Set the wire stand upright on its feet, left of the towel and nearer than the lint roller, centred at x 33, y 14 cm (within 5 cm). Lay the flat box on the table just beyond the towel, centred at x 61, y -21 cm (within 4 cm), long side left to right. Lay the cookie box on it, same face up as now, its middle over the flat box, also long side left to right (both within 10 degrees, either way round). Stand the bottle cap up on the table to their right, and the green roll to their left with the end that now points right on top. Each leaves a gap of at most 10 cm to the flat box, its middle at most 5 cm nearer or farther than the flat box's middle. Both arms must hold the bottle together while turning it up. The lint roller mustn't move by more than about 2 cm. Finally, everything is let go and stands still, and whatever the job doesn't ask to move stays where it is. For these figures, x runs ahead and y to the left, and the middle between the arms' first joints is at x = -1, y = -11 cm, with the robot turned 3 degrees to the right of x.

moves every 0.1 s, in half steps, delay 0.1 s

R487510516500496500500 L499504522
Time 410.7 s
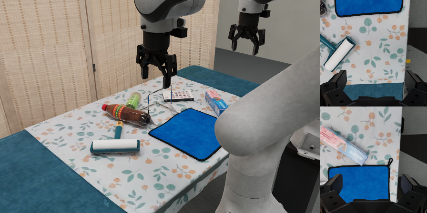C528 R586590531500600500571500430085e671504450 L498586446497600501570503429085e582504361

R471522531500492500500 L500510541
R445542561500486500500 L499520582
R431554579500480500500 L496526605
R422560590500478500500 L494528624499498497500
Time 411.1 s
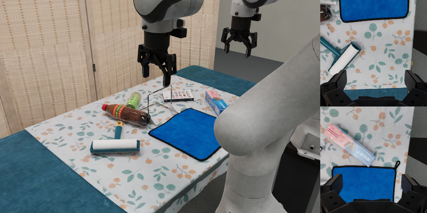C528 R579596539500600500577500436085e662500459 L498589457497600502570503429085e576501367

R421560592500478500500 L496528625
R419558591500478500500 L495526627
R419558591500478500500 L496528625499498497500
R419560591500478500500 L493528626
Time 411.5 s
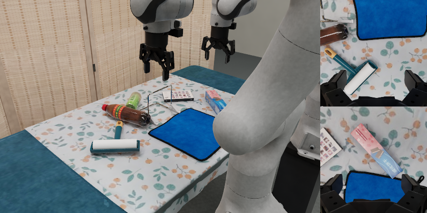C528 R562609558500600500586500450085e640498481 L498595483498600501571502429085e561497386

R419560591500478500500 L493528628
R419560591498478499500 L495526627
R416560592497478501500 L496528625
R422554588499478502500 L493526617498498499500
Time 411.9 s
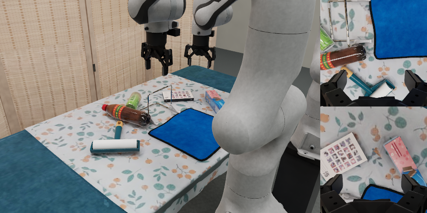C528 R548621574501600500593499463085e621504498 L497601507499600501571501429085e548499404

R428552580500480500500 L494526609
R447536556500486500500 L495514576
R464524539498490499500 L496508550
R488506517 L497502516
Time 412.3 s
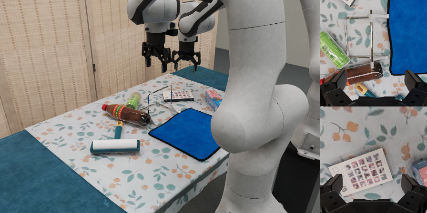C528 R532633590500600500597500478085e607517512 L496607529499600500571501430085e538507422

R498498506 L499500506
hold
hold
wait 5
R501522507 L508520508499500497460
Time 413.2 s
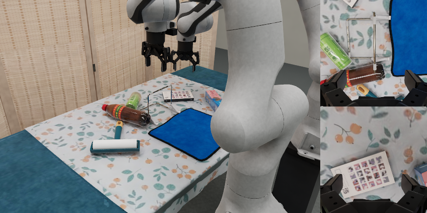C528 R532633592500600500598499479085e605519514 L496607531499600500571500430085e537509424

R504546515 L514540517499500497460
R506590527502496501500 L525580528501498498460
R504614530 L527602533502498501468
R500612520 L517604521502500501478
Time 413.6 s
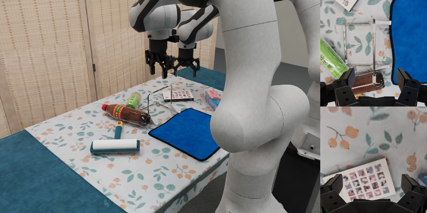C528 R533646595501600500598499480085e603524518 L500618535501600499572499431057e535512428

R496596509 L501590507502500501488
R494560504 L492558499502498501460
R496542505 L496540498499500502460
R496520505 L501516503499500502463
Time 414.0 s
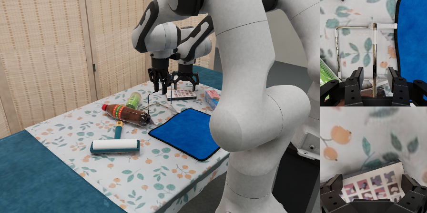C528 R534663596501600500598499481085e598533524 L501635536501600500572499431032e532518434

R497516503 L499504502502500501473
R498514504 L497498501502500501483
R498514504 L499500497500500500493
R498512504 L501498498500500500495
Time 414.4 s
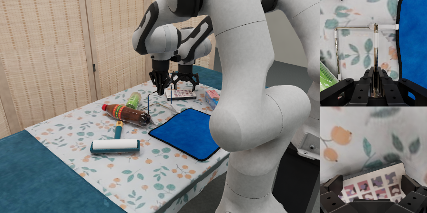C528 R533663596500600500598499481085e598534524 L501637536500600500572500431005e532519435

R498512504 L501498498500500500495
R498512504 L500498500500500500495
R498512504
R498512504
R498512504
R498512504
R498512504
R498512504
R498512504
R498512504
R498492504
R498472504
R509464510
R519468517498504499500
R525494522
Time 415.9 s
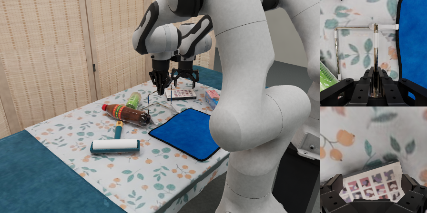C528 R534658598500600500598500480085e599532523 L501636536500600499572500431005e532519435

R521510522
R508524512
R498530506
R495534502
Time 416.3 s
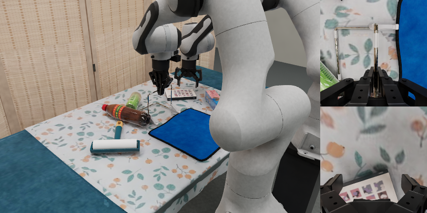C528 R538660601500600499598499479085e601532525 L501636536500600500572500431005e532519435

R497532503
R498518506
R497506503
R497498503
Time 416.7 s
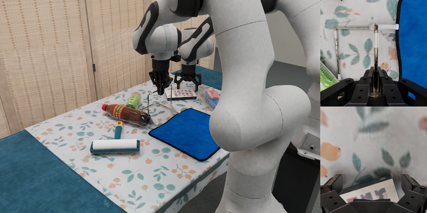C528 R538665601500600499598499479085e599535526 L501636536500600500572500431005e532519435

hold
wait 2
R492502492 L518488495
R485502485500498500500 L536476492
R476502479500488500500 L544446489
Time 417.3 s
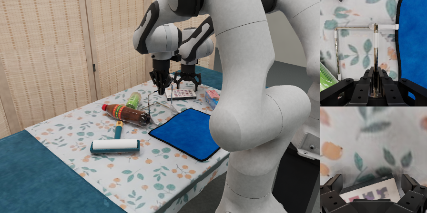C528 R537665600500600499598500479085e599535526 L503635536500600499572500431005e533517434

R474500480500480500500 L535424489
R472500484502476501500 L520400485
R470500483502476501500 L516390479
R468502479500478500500 L511416446
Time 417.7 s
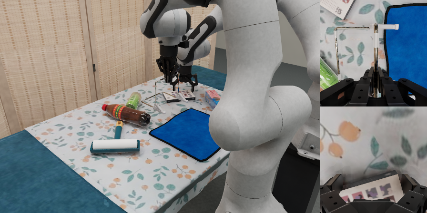C528 R531665596500600500600500494085e598535525 L510618534500600500572500431005e539510426

R468502479500478500500 L502448416500498500495
R468502479501478498500 L493490381
R468502479501478498500 L490502372503498499495
R467502477500480500500 L491506365502496501495
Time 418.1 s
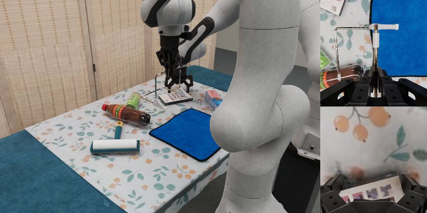C528 R524665591500600500599500511085e596536524 L510608516500600499573499432005e547502411

R467502477500480500500 L490506367
R469500476500480500500 L489504369502498501495
R466500472500482500500 L490506367
R466500472500482500500 L488506366502498501495
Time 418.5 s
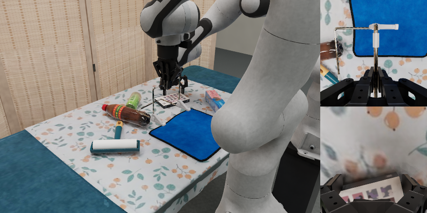C528 R517665585500600499597500526085e594537523 L508608488501600499574499433005e558497391

R469502471501482498500 L491504370502496501495
R469502471500484500500 L489504369
R470502469500484500500 L488504366499498502495
R472502470502486501500 L489518371
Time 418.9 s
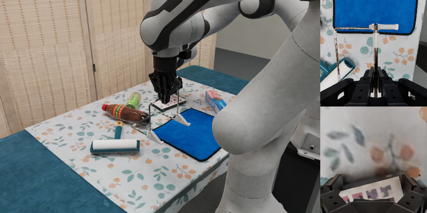C528 R511665579500600499592500538085e592538521 L505609460501600500576499435005e570499373

R470502468502486501500 L491528380499498502495
R470502463500486500500 L493568416
R475500463500488500500 L493598447
R480500470500492500500 L495608482
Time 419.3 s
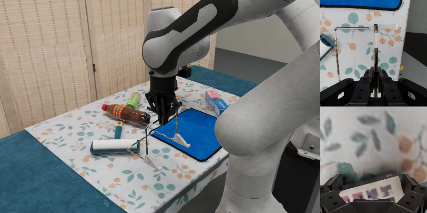C528 R505665571500600499588500548085e590539519 L504618439501600500577499436005e579503364

R481500472500492500500 L493596495
R491500485 L492556503
R498502495 L498534499
L498510499501500503540
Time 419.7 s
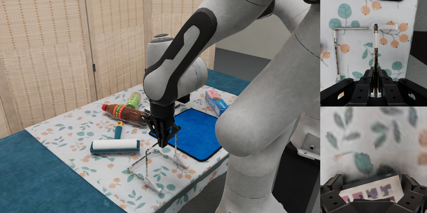C528 R502665566500600499586500552085e589539518 L504635437501600499577499436005e568498374

L498504499501500503540
L499502497500500500538
L499504497500500500529
L501502498500500500520
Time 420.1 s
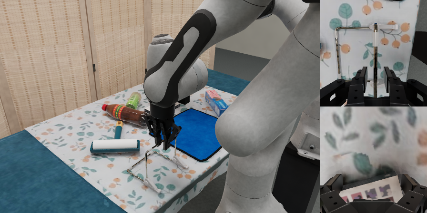C528 R502665566500600499586500552085e589539518 L503636437500600500577500436030e567498375

L500502500499500502510
hold
hold
hold
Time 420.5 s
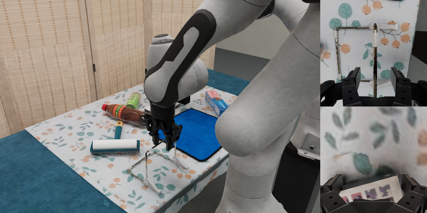C528 R502665566500600499586500552085e589538518 L503636437500600500577500436045e568498375

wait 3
R499476506 L501476498
R499454513 L500452500
R505410509 L498418506500496500500
R509388500 L497406512499490497500
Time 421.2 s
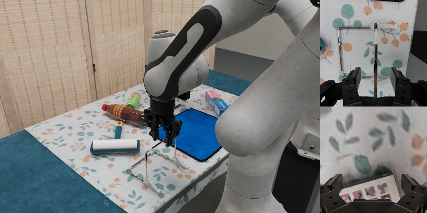C528 R502659568500600500586500551085e591535517 L503630437499600500577501436045e571499371

R542400488498506499500 L487436545499472497500
R573426482498512499500 L474472574499458497500
R613464477500516500500 L464510602498446499540
R626474472502518501500 L458516611500438500540
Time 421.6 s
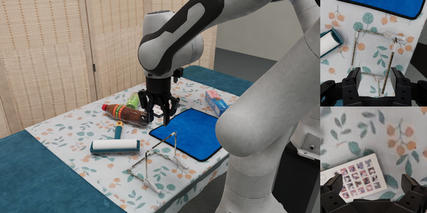C528 R512640567501600500589499546085e601521511 L499619448500600500591500458046e572499373

R634480467500518500493 L459512613500438500537
R633480470499518502493 L460510611498438499528
R629478473499520502500 L458512612498436499519
R630480472501520503500 L456512612500436500509
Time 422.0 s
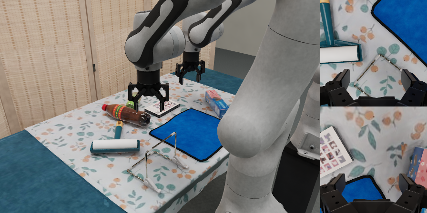C528 R540636561501600500594499533078e616507501 L490622472500600500600500505080e554497394

R621480472499518502500 L457512610500438500500
R614480473499516502500 L457512610498438499500
R581486483500510500500 L458512611498438499500
R553490488502506501500 L459512613497438501500
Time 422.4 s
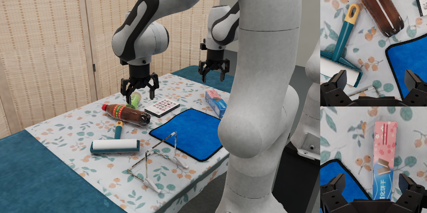C528 R565632556501600500598499520078e630499490 L482626495501600501586499551085e538503409

R518496495 L461510605497440501500
R507498499 L461510599497444501500
L470506570498460499500
L480502546498476499500
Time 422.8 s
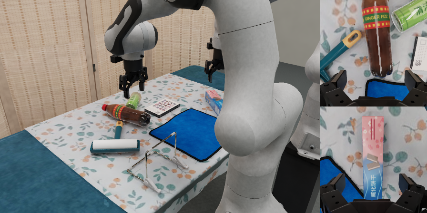C528 R569631555500600500598499518078e634498486 L475629514500600501559499580085e528511422

L493496517498488499500
L498494504
L501496498
L500496500
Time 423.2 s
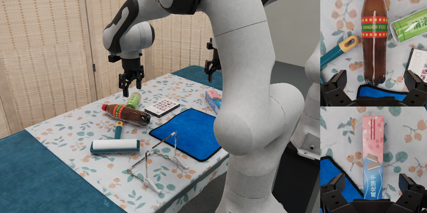C528 R569631555500600500598499519078e634498486 L472629520500600500550500586085e525515427

L500496500
L503496499
hold
hold
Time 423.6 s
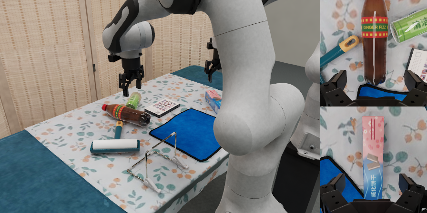C528 R569631555500600500598500519078e634498486 L472629520500600500550500586085e526515427

hold
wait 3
R500522500 L506522496
R500544500 L512542492
R499588502 L517584490
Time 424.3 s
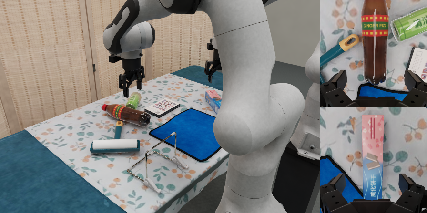C528 R569633554500600500598500519078e632499488 L473631519501600499550500586085e525516427

R500612504 L519608491
R500606504 L511608494
R498586504 L502590501
R496552505500500500460 L494554504501500503460
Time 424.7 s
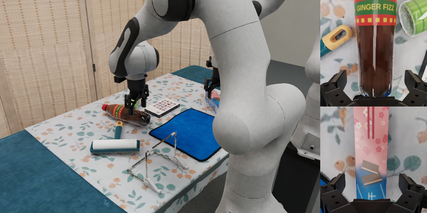C528 R570654554500600500598500519078e622504501 L477652517501600499550500586085e522521432

R496540505500500500460 L496538505501500503460
R496520505500500500460 L498518504500500500460
R498506504502500501460 L498506504500500500460
R497500501502500501460 L497500503500500500460
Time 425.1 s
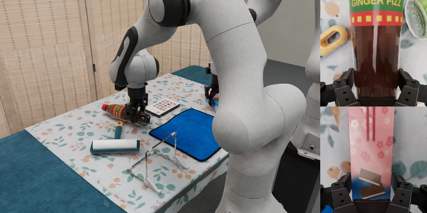C528 R570661555500600499598500519052e618508506 L477659517500600500550500586061e521525435

R499500502500500500460 L497500503500500500460
R500502500500500500460 L497500503500500500460
R500502500500500500460 L497500503500500500460
R500502500500500500460
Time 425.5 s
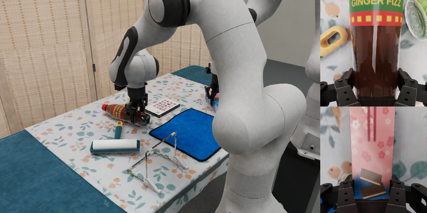C528 R570660555500600500598500519040e618508506 L476659517500600500550500586059e521525435

R500502500500500500460
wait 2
R500480500 L500478500
R500456500 L500456500
R486422498500506500490 L503412499
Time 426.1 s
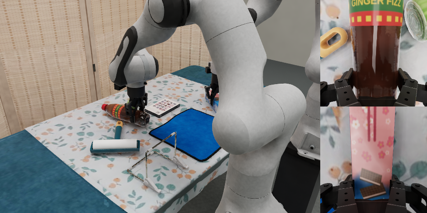C528 R570659555500600500598500519040e619507505 L476657518500600500550500586059e521524434

R471408496500512500490 L504384495503502497490
R430436491498526499490 L512384483513512484490
R401470492498538499490 L515400471523518473490
R374494493498544499490 L514428463530522465490
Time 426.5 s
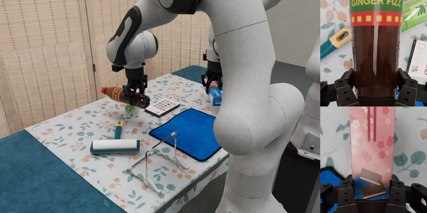C528 R560644554500600500600500504040e623503497 L477635517507600506555491583059e525514425

R373496497500548500490 L517440466532524466490
R374490498501548498490 L524450471533524464490
R373492495501548498490 L522454470531526463490
R373494495501548498490 L520454469531526463490
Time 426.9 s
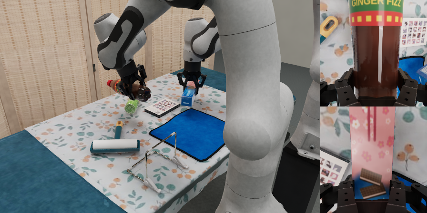C528 R534644552500600500595500468040e611510501 L480624509535591523562459567059e524509414

R373494497500548500490 L517452470533524464490
R392504499499540497490 L518452473533524464490
R407514499498534499490 L517454470531524463490
R445542500500520500490 L514458473530522467490
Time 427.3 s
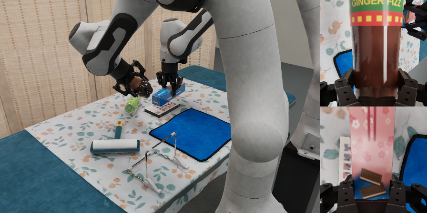C528 R509646551500600500579500439040e598519504 L484615502562571533558430542059e519510408

R472562499500508500490 L512458477529522469490
R494550499 L513468486520516478490
R492524503 L508476492512510483490
R495496502502500501535 L504486500505504493490
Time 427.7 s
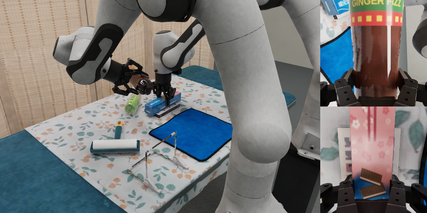C528 R504657551501600499574499433040e590527506 L486608497578552534548415522059e512513406

R498500499500500500535 L506490501
R498498499500500500535 L503496503
R498496499500500500527 L504496502
R496494500500500500519 L504496502
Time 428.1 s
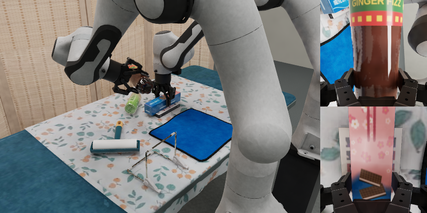C528 R504658551501600499574499433061e590528506 L486607497580550533546414520059e511514406

R496494500500500500510 L504496502
R498496499 L504496502
hold
hold
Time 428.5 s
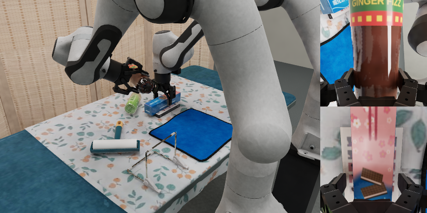C528 R504657551501600500574499433075e590528506 L486607497580550534546414520059e512514406

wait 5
R500474500
R500450500
R500408496494506499500
R498390490486512498500
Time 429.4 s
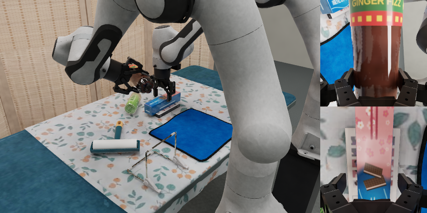C528 R504650551501600499574499433075e592525505 L486607497580550534546413520059e512514406

R490400483469526495500
R483424479459536493500
R478454480454540491510
R476460481456540492510
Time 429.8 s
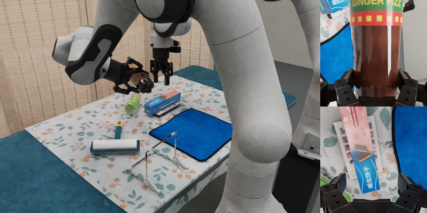C528 R502630547502597476557479421076e596522506 L486607497580550534546413520059e512514406

R475462478455540493507
R476464479455540493500
R479468478454540491500
R478468480454540491500
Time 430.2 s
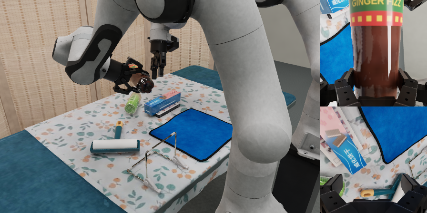C528 R497622542494583445530449420085e595528514 L486607497580550534546413520059e512514406

R476464481455540493500
R478464480455542493500
R478466480456542492500
R479468478456540492500
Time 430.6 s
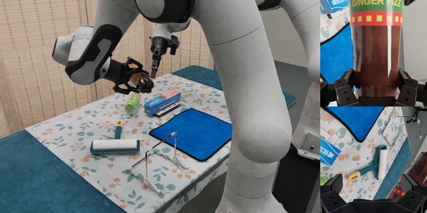C528 R493615538480564426506425434085e596531520 L486607497580550534546413520059e512514406

R479468478456540492500
R481466479455542493500
R483468479459540493500
R485470480462538492500
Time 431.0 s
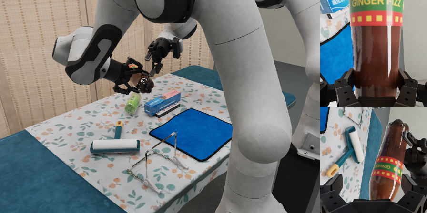C528 R488607533457536417483407468085e600529522 L486607497580550534546413520059e512514406

R487478484472528494500
R493486491482518496500
R499496497493508497500
hold
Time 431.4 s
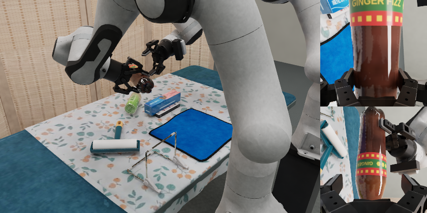C528 R485602530443522421477403490085e604525520 L486607497580550534546413520059e512514406

hold
hold
hold
hold
hold
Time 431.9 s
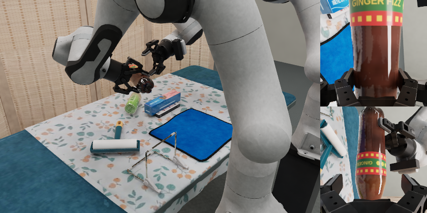C528 R485602530443522421476403490085e604525520 L486607497580550534546413520059e512514406

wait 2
R486506483
R471512466
R453520447
R449522443497502501500
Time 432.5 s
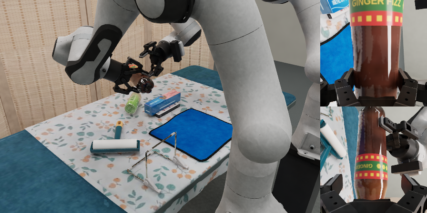C528 R482604525443523421476404490085e603525519 L486607497580550534546413520059e512514406

R461516459499502502460
R473510473499502502460
R488502493500502500460
R494502498500500500460
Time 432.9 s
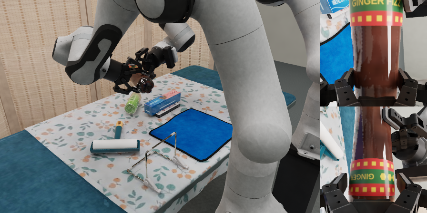C528 R475607517442522421476404490068e599527518 L486607497580550534546413520059e512514406

R499500502500500500460
R499500502499500502460
R499500502499500502460
R497500501499500502460
